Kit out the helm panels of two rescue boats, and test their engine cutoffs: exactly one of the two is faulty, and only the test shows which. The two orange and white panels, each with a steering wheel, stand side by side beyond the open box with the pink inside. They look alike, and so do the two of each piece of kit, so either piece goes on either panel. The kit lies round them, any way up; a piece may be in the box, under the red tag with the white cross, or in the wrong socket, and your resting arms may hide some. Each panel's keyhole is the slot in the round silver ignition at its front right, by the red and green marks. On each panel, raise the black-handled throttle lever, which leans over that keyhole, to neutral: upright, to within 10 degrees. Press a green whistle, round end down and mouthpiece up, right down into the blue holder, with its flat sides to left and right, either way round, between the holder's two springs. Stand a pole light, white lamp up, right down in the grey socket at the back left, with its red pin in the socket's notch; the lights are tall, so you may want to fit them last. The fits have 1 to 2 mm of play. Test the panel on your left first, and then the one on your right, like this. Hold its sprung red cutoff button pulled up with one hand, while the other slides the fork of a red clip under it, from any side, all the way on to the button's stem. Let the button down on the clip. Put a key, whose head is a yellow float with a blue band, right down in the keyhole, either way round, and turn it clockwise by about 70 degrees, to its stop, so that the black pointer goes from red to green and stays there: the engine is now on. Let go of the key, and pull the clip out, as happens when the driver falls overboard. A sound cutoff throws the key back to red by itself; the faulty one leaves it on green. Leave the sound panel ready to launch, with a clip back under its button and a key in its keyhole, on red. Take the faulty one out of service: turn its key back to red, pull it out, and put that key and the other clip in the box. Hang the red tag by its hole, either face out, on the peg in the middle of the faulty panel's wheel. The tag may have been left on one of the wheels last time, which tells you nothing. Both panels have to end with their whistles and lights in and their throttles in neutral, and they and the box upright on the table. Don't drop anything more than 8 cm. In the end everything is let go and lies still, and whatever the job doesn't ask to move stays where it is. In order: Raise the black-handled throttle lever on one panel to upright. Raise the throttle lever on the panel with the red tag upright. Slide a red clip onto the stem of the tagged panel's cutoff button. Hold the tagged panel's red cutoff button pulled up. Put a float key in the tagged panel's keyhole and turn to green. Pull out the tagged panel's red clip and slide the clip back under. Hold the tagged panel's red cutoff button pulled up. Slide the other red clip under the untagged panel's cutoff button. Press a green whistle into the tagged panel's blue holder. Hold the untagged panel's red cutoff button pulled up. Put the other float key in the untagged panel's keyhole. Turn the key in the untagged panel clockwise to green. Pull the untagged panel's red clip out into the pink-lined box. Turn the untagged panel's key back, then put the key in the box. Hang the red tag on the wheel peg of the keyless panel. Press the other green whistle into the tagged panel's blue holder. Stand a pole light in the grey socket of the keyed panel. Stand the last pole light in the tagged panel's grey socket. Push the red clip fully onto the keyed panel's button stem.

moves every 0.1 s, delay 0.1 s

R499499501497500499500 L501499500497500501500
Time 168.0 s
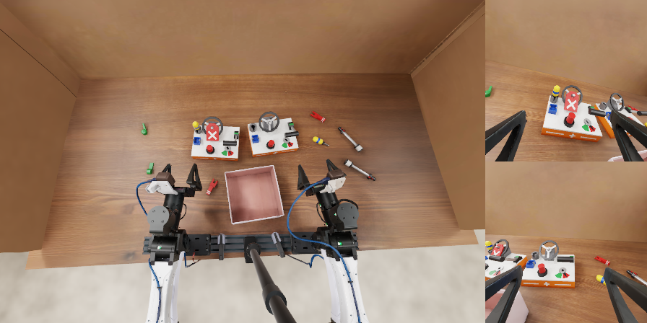C572 R562674307481503598598503519096 L454673306507505600594468495096

R499498501494500498500 L502497501494501502500
R499495504491500497500 L506495503491501504500
R497485505493500497500 L509487505492502506500
R496485508494500496500 L512486507493501507500
R496490511493501496500 L511490509493500507500
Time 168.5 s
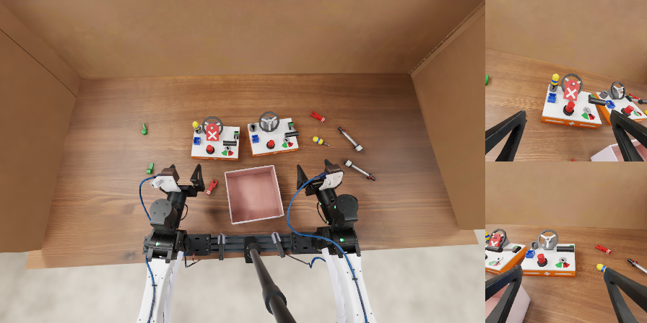C572 R561677308481518597598504519096 L457677307511519598595470496096

R497494514493501496460 L513494511492499507460
R497495516494501496460 L512495513493497506460
R496496518494501496460 L515496515494497506460
R494498521494501496460 L516496518495496505460
R493501525493501496471 L520498521494496504471
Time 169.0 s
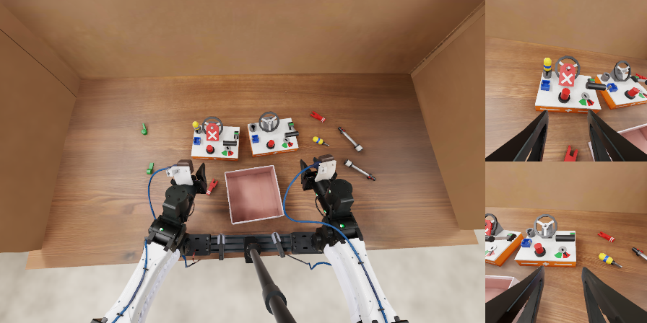C572 R560682314482536592598502518035 L466683310512538592598479496036

R492504528492501495491 L523501523493496504490
R493501525494501496500 L521499521495496502500
R493501527495501497500 L522500522495496502500
R492503529494501497500 L525502524494497502500
R491506532492501497500 L529503528494498502500
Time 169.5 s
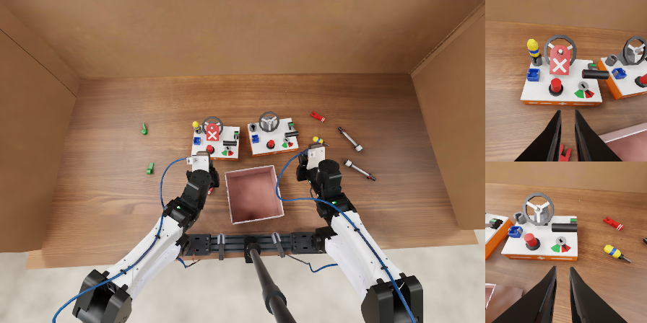C572 R557691322485554583598499518016 L475692316508554583599488498016

R492500524496501498500 L521498522497498500500
R492501526496501498500 L522499522496498500500
R491505529493501497500 L526502525494498501500
R491506529492501497500 L526506524493499502500
R492506526491501497500 L522507522491499503500
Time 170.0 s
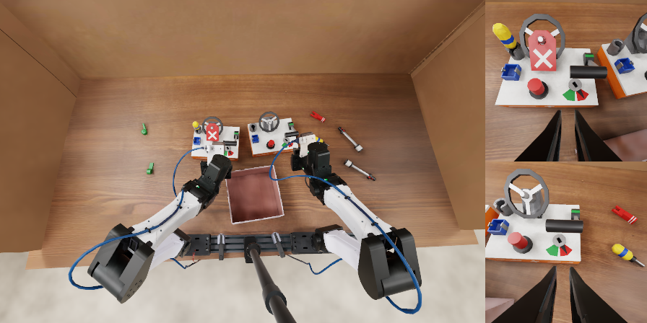C572 R554699331489567573598497518016 L484700323504567574600495499016

R493505525491501497500 L519506522490499503500
R494501526492501497500 L517502525492499502500
R495498526494502498500 L514500524493500501500
R494488529 L511492527496500499500
R493483532 L509486531
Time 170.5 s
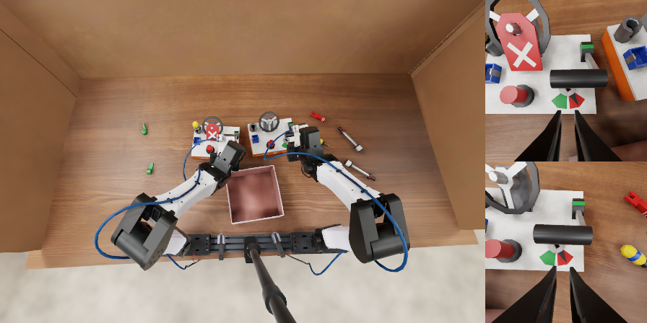C572 R553705338494580560598495518016 L488706328498579562600503499016

R493477533504501500500 L507479534502500497500
R494475533504501500500 L506477534502501498500
R494476534504500500500 L506478535
R493476539505500501500 L505477540503501498500
R494480536505500501500 L505481537504501498500
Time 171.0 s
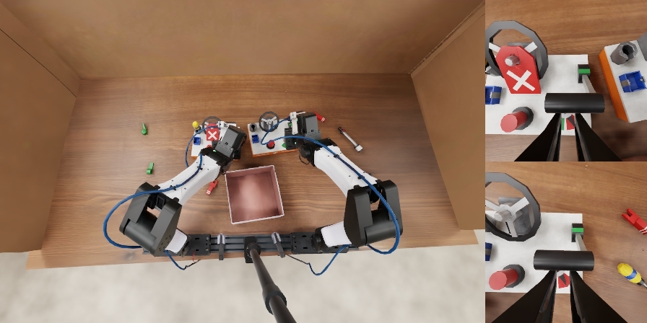C572 R551699349494580559598494517016 L490701339499580560600502500016

R495484530504500501500 L504486532503501499500
R496488525503500501500 L504490527
R496489523503500501500 L503491525
R497490518503500501500 L503491520503500498500
R498490514503500500500 L502491515503500498500
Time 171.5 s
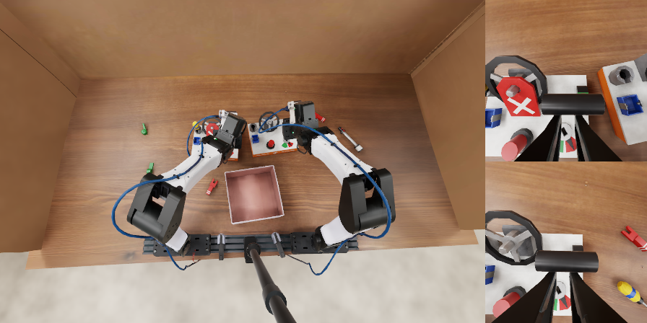C572 R549698356494580560598494517016 L490699346499580560600502499016

R499490503503500500534 L503491504502500499534
R499489494504499501534 L504490496502501498534
R501489486503500501516 L503490488503501498516
R502488481503500501500 L501490482
R502486484504500501500 L502490481
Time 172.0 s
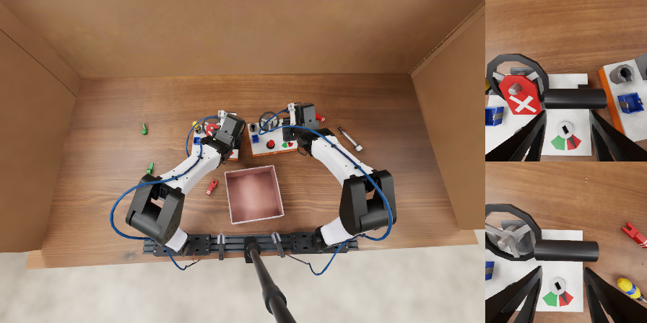C572 R550698353494580559598494517050 L490699344499580560600502499049

R502487486504500501500 L503490485
R501490490503500500500 L501492491502498499500
R500490492503500500500 L500493493502498499500
R500490493503500501500 L499494492
R500490492503500501500 L499494491
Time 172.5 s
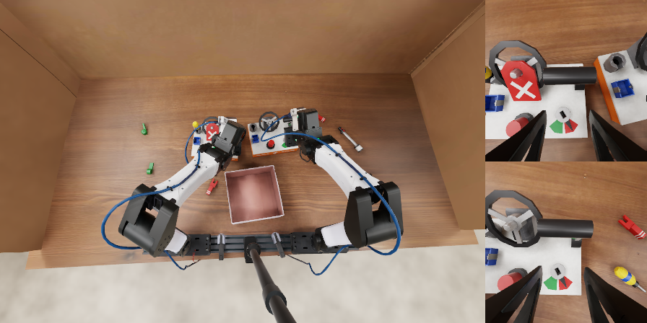C572 R551697348494580560598494517050 L490698338501579561600501497049

R499490492503500500500 L500494491
R499491491503500500500 L499494491
R499491493 L499495492
R498492496 L499495495
R498492498 L499495498
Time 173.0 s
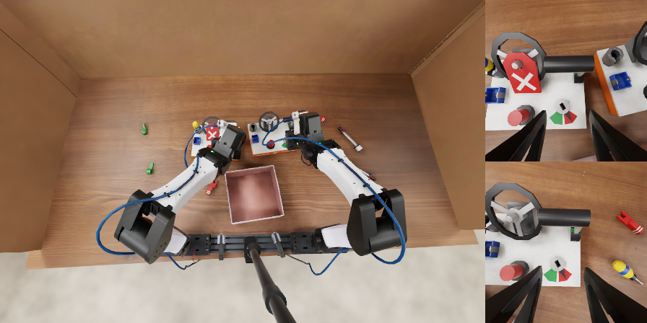C572 R552696345494580560598494517050 L490697335501579561600500497049

R498493498 L499496499
R498492499 L499496499
R497492499 L499496499
R498493500 L499496499
R499497500 L499498500
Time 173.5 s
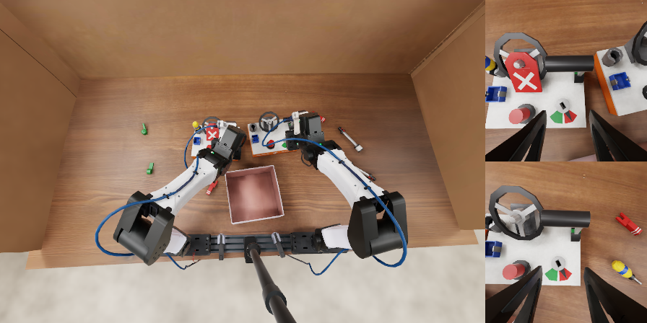C572 R551695345494579561598494517050 L490696335501579562600500498049

hold
hold
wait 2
L494494493499502501500
L488487486499503501500
L483481478499506501490
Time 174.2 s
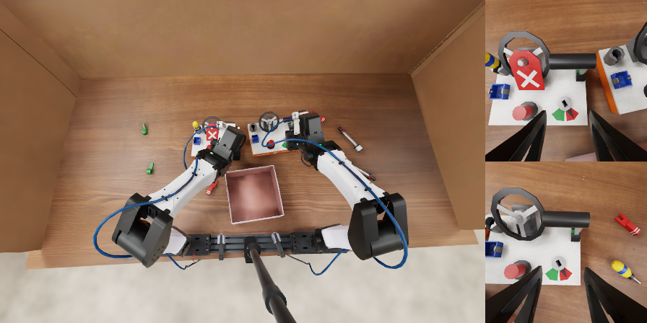C572 R551695344494578562598494517050 L489696333500579561600501499049

L482479474499509500490
L483483472497510500495
L483490470496511501500
L484496468496513501500
L484499466496513501500
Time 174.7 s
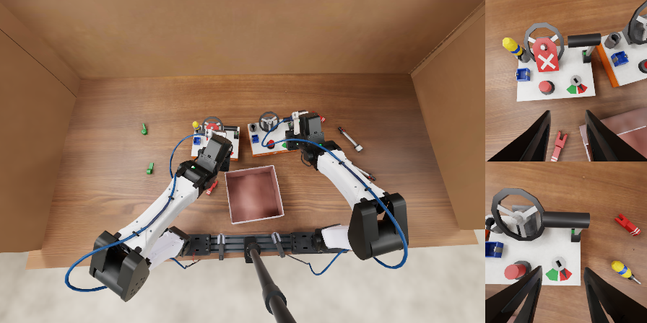C572 R551695345494578562598494517050 L481688320503580559600503491040

L486507466496514500500
L488514467496514500500
L489520467495514500500
L493527471495514500500
L496532474495514500500
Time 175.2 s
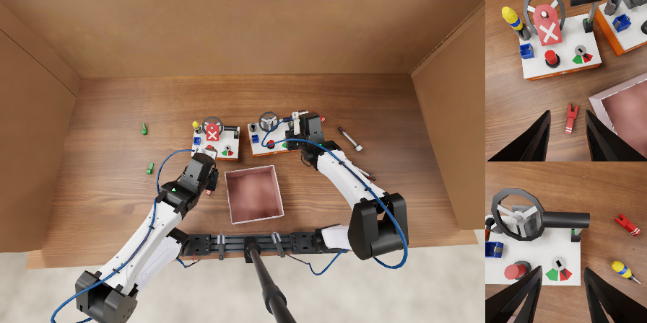C572 R551695345494578562598494517050 L473692304509583555597504477040

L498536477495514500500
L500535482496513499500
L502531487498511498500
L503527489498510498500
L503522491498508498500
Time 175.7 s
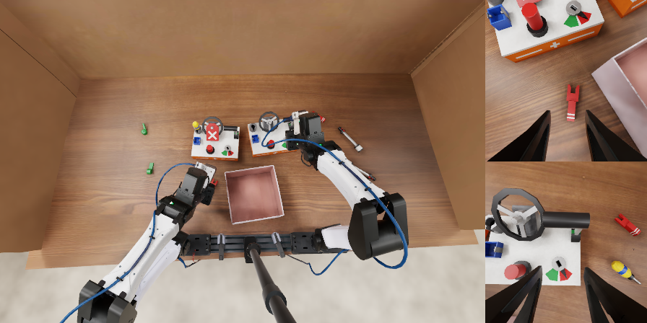C572 R551695345494578562598494517050 L471706297514585550594504467040

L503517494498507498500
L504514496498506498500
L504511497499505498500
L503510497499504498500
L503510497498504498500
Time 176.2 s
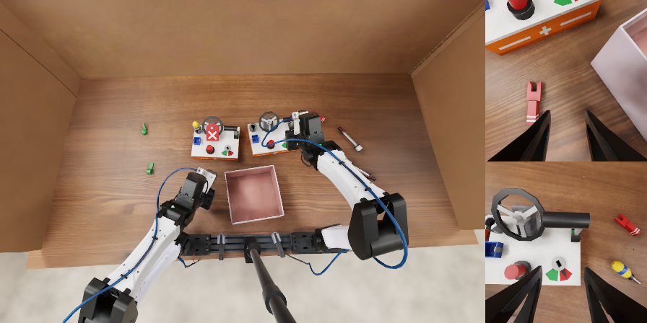C572 R551695345494578562598494517050 L471713294517586549592503462040

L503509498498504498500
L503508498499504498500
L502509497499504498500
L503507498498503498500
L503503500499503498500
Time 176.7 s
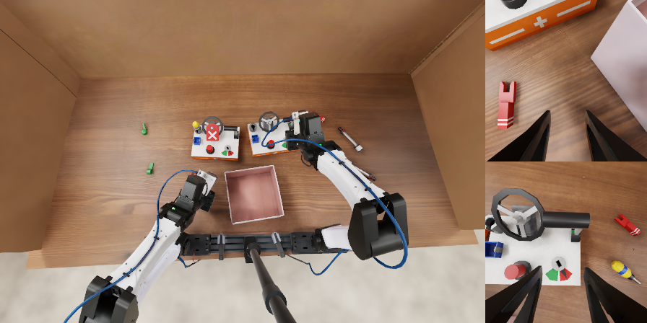C572 R551695345494578562598494517050 L471715293518586548592503461040

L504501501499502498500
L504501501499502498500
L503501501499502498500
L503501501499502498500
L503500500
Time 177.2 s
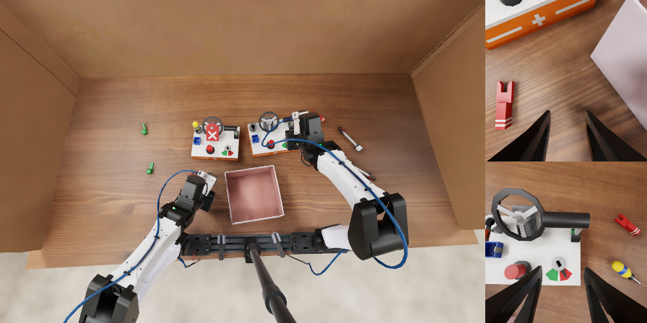C572 R551695345494578562598494517050 L471716293518586548592502460040

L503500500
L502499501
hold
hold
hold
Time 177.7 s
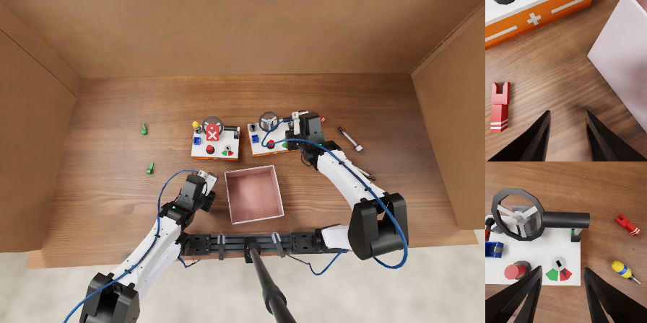C572 R551695345494578562598494517050 L472716293520586546591501459040

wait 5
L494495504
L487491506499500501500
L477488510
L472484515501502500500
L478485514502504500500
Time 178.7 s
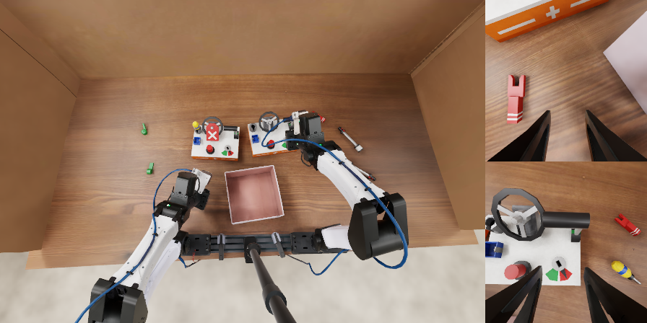C572 R551695345494578562598494517050 L463715295516588546594501465040

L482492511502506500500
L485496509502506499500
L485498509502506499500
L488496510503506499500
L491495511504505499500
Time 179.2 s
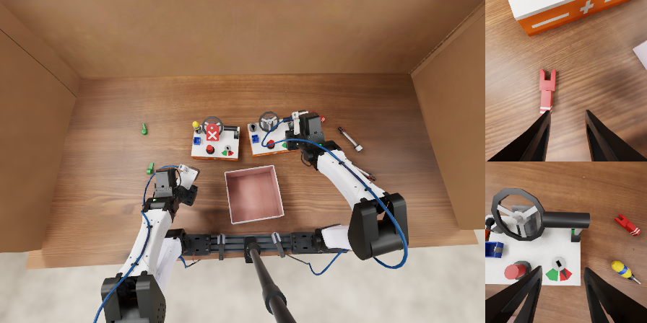C572 R551695345494578562598494517050 L454716296516589544594500465040

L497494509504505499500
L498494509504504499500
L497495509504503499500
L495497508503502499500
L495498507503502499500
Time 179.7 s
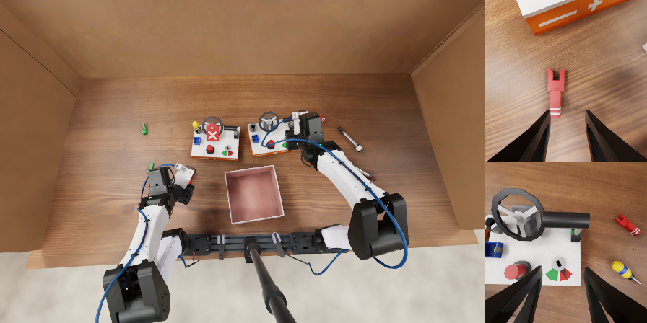C572 R551695345494578562598494517050 L451717298518588544593500463040

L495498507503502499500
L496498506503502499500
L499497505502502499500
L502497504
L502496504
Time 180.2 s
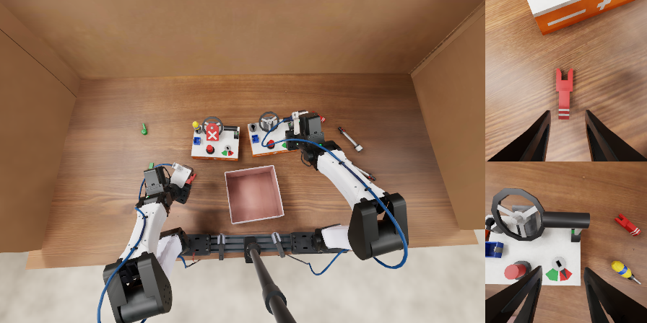C572 R551695345494578562598494517050 L449717299518587545593500462040

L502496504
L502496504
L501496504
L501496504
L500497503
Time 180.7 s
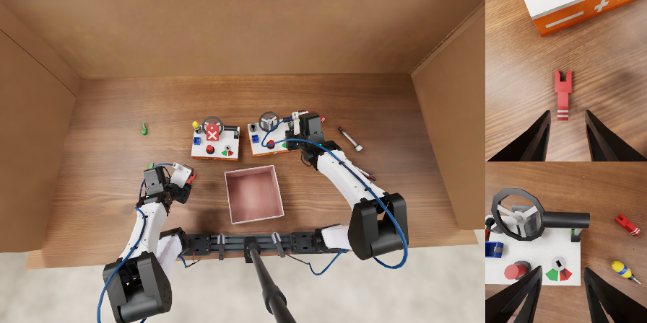C572 R551695345494578562598494517050 L449717299519587546592500461040

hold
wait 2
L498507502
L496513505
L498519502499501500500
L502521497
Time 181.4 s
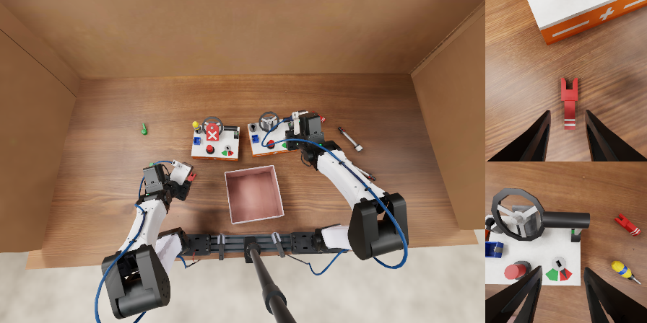C572 R551695345494578562598494517050 L448718303519585549592502461040

L504520492497501499500
L506521487495501499500
L506518485495501499500
L506515485495500499500
L505512485495500499500
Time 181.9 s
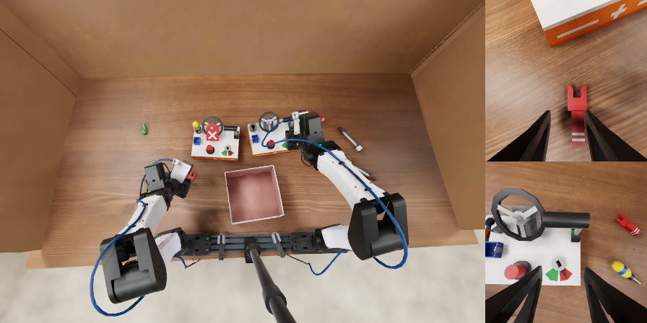C572 R551695345494578562598494517050 L447721305518585550592503461040

L505512485495500499500
L505512485495500499500
L505512485495500499500
L504510488496500499460
L502506493498500500460
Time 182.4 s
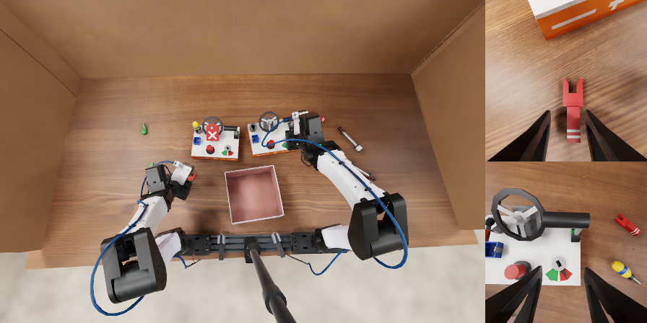C572 R551695345494578562598494517050 L448723303519586548592502461028

L501503496499500500485
L501503496499500500488
L501503496499500500488
L501503496499500500488
L501503496
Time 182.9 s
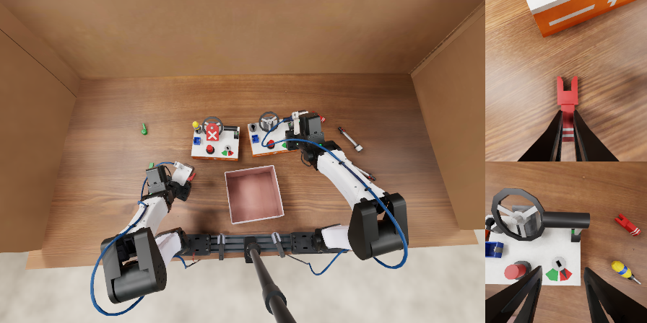C572 R551695345494578562598494517050 L448723303519586548592502461013

L501503496
L500495497
L500486498498501500490
L498481509500509500490
L495478525503516501490
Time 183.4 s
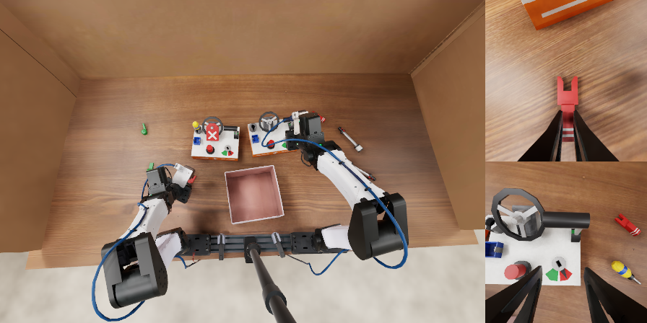C572 R551695345494578562598494517050 L450723299521588544592498460013

L494480538506523502490
L493482543509525501490
L493491537510519501490
L494498528510513501490
L494500521509507501490
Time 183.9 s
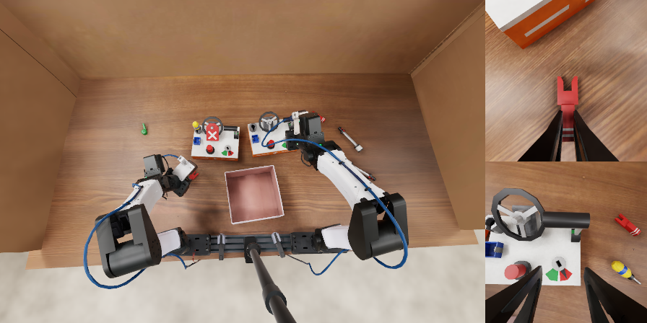C572 R551695345494578562598494517050 L451723306532588535578496438013

L492502516506503501490
L491502511503500502490
L490501508502499503490
L489501508501499504490
L489502507501499504490
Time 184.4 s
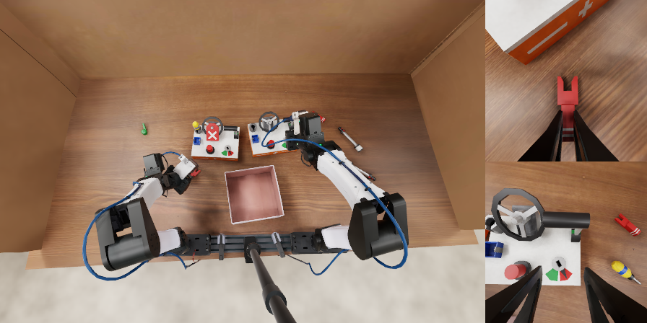C572 R551695345494578562598494517050 L451723308535586538576498435013

L489502508501499504490
L489502507501499504490
L489502507501499504532
L489502507501499504532
L490500508502499503522
L490498508502498503500
L491498507501498503500
L492498506501498503500
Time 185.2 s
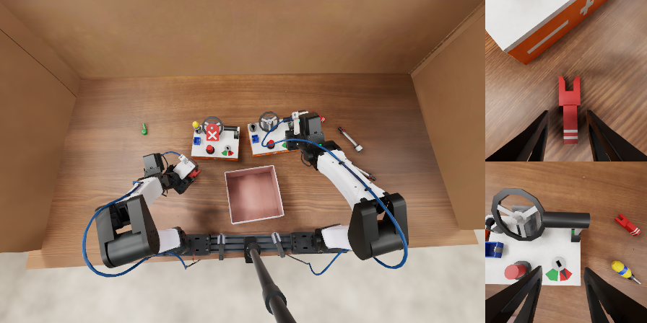C572 R551695345494578562598494517050 L451724308535585538575498434044

L489483508503498503500
L488469510505499503500
L492471508511500497500
L498477508516502491500
L506486503514504488500
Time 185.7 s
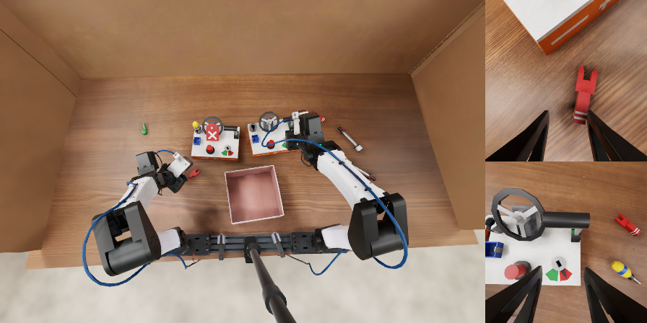C572 R551695345494578562598494517050 L443719310528586543579505439044

L515490495515506483500
L518490494518507480500
L518489494520507477500
L521488494522508475500
L522487495522509475500
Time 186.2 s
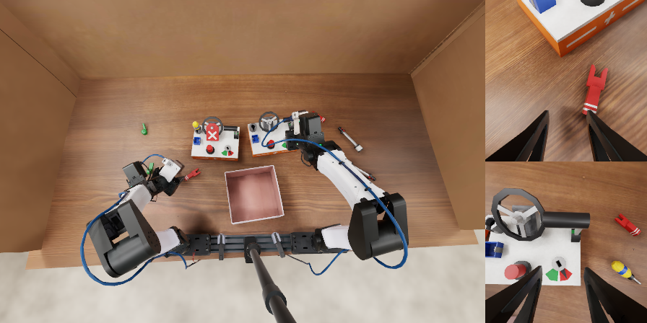C572 R551695345494578562598494517050 L440720309539572558580504441044

L523486495522509476500
L521484498518508482500
L521483498513507486500
L518483500510506490500
L515486499508504492500
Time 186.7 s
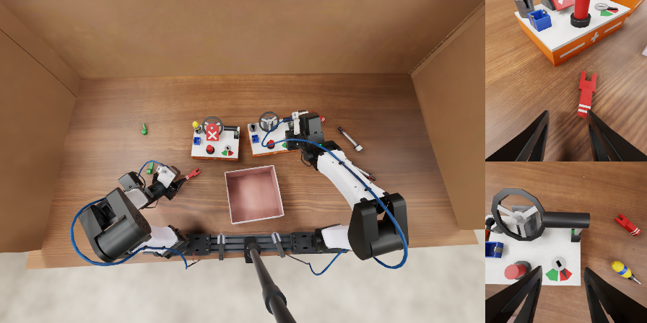C572 R551695345494578562598494517050 L443719308551558564578500438044

L514488499507503493500
L513488498506503493500
L511489499505503493500
L508490501504502495500
L506492500503502496500
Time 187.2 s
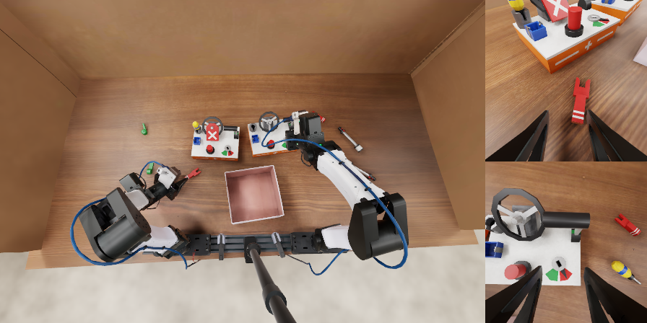C572 R551695345494578562598494517050 L445717308554552566577500436044

L504495500
L502497500
hold
hold
hold
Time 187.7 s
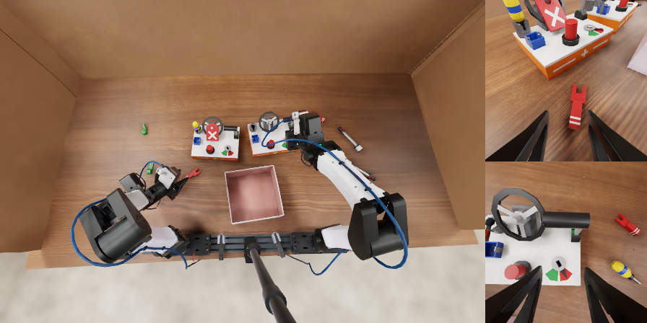C572 R551695345494578562598494517050 L446716308557549566576499435044

hold
R493490498500498501500 L503504500500505501500
R487480497501496501500 L507507500500511501500
R475471496503492502492 L507508502501514501500
R467458500508489505492 L504507506504515503500
R462455501509487506500 L503506507505514504500
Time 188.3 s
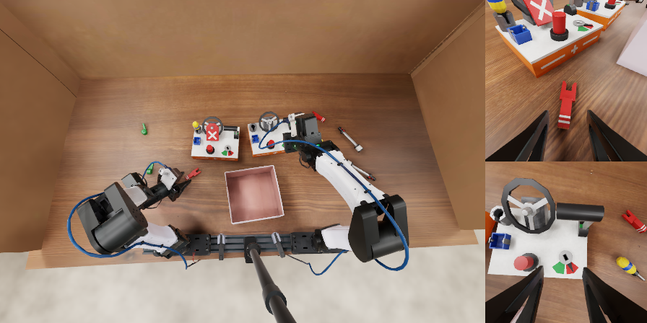C572 R547693342491580559597494522045 L449718306563550559571494429044

R460460498508485506500 L503508508505510504500
R457465497507483506500 L502509509505506503500
R462470497506484506500 L502509507502503502500
R460473496507482506500 L501508506
R457474496507480507500 L502508505
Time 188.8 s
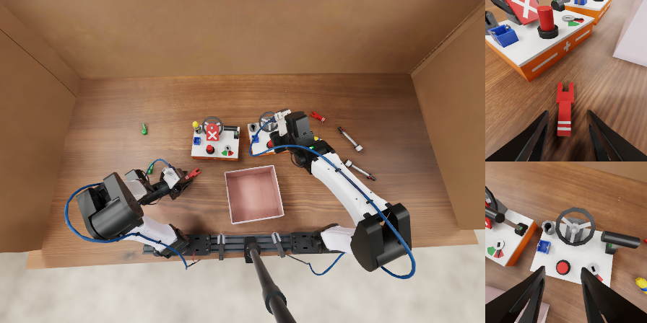C572 R531684339474575561591499541043 L450721307568550554563499422044

R463476497507483506500 L502508504
R461478498508482507500 L502507502
R457482498508480507500 L502505501
R465487498506483506500 L501505501
R463495497504482505500 L501504501
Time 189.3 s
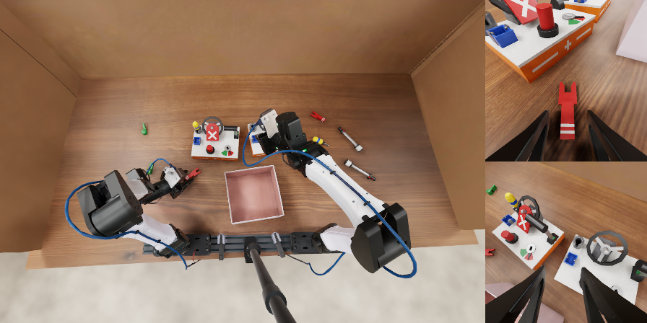C572 R518679337456568559581502558043 L450722308568550555563501422044

R459498498505480506500 L501504501
R466498497504483504500 L501503501
R465501496504481505500 L500502501
R461502498506479506500
R455508497506476507500 L499501501500500500460
